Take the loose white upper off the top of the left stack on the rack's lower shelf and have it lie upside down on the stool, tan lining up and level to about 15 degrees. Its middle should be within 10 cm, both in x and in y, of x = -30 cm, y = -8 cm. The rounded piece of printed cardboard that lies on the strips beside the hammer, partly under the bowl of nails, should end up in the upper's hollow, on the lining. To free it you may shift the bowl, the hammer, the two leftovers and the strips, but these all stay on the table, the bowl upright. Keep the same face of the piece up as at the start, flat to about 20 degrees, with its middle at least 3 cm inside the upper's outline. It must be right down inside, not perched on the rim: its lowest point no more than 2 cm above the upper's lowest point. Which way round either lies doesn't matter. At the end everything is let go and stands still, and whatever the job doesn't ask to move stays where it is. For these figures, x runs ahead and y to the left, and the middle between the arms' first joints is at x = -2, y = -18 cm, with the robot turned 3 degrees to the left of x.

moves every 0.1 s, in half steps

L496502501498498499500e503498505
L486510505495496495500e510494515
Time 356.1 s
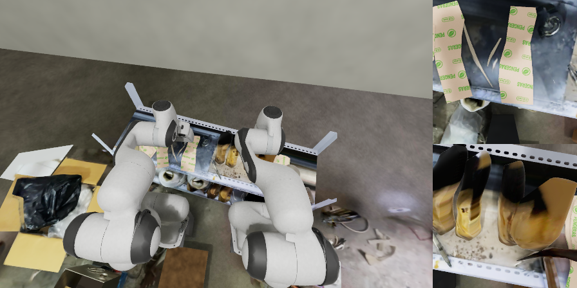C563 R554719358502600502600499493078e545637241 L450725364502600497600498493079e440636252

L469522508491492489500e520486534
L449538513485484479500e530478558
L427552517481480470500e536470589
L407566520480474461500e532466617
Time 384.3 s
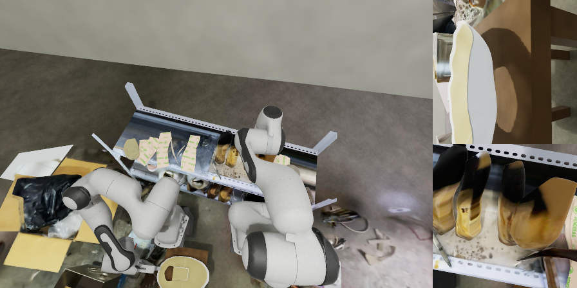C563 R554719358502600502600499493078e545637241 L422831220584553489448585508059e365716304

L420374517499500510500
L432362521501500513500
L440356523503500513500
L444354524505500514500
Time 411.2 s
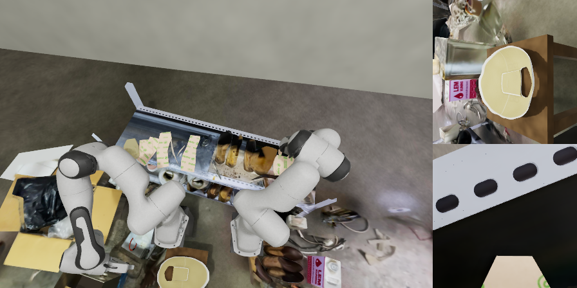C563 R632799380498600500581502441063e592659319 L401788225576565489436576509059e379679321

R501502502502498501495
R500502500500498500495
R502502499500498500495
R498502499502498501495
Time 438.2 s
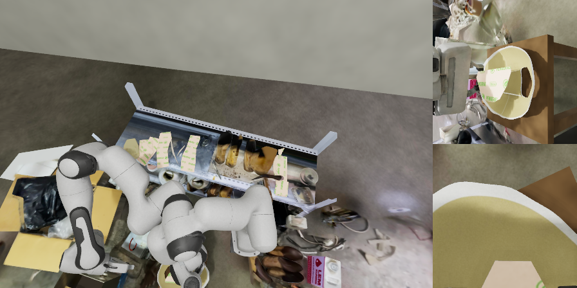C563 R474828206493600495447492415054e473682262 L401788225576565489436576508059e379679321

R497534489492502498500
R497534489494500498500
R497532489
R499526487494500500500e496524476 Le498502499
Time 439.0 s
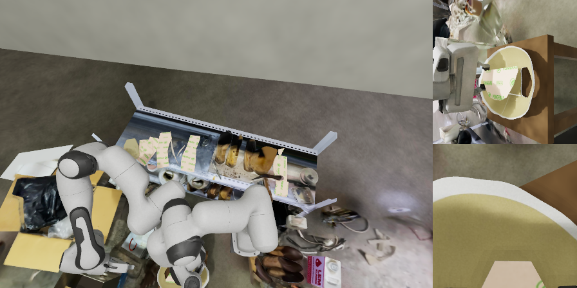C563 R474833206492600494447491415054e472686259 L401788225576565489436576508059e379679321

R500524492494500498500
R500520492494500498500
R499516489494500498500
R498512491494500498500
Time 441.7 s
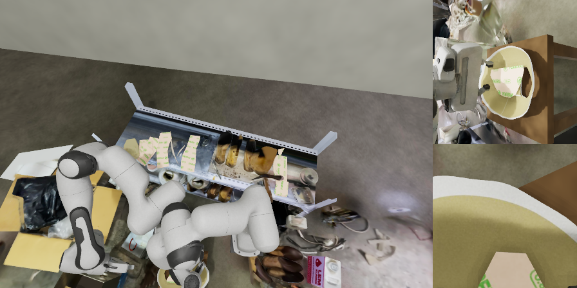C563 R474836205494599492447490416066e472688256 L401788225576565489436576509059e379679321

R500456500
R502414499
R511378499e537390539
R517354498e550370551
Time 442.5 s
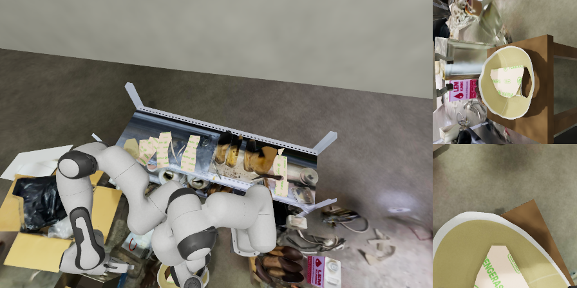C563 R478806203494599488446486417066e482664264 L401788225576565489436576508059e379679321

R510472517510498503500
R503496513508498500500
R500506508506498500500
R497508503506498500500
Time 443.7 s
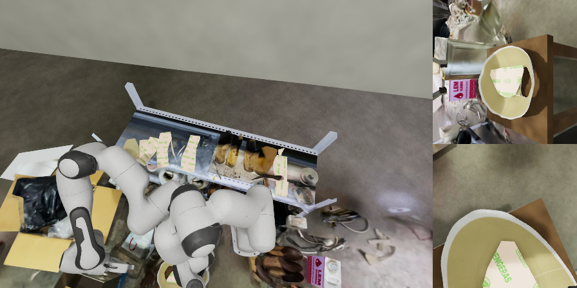C563 R479804205493599492447490416066e485660266 L401788225575565489436576508059e379679321

R497502497
R497500497
R496500499
hold
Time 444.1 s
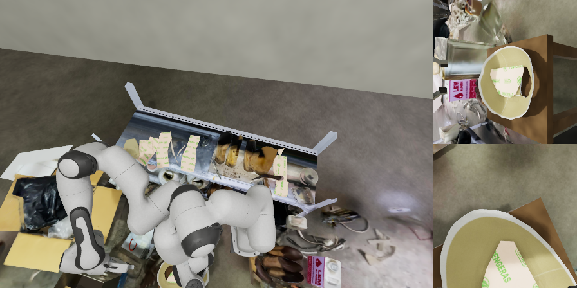C563 R479804205493599492447489416066e484660266 L401788225575565489436576508059e379679321

hold
hold
hold
hold
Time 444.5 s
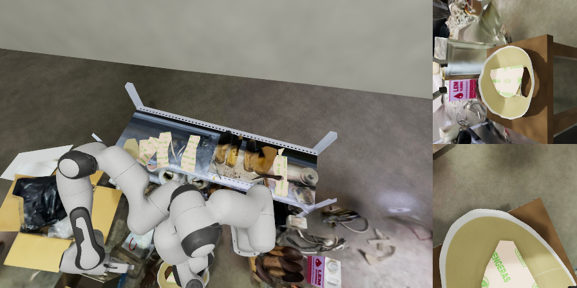C563 R478804205493599492447489416066e484660266 L401788225575565489436576509059e379679321

hold
hold
hold
hold
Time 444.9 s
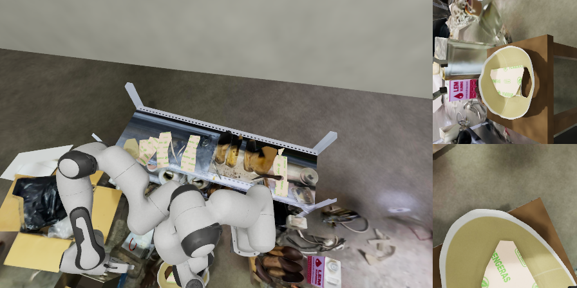C563 R478804205493599492447489416066e484660266 L401788225576565489436576509059e379679321

hold
hold
hold
hold
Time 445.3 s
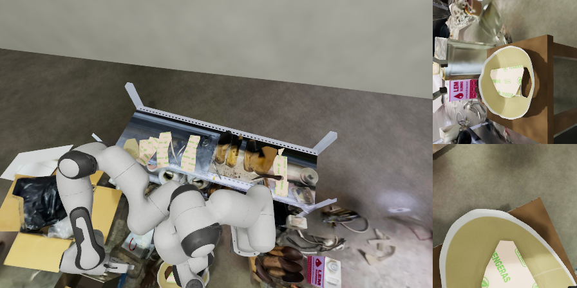C563 R478804205493599492447489416066e484660266 L401788225576565489436576509059e379679321

done
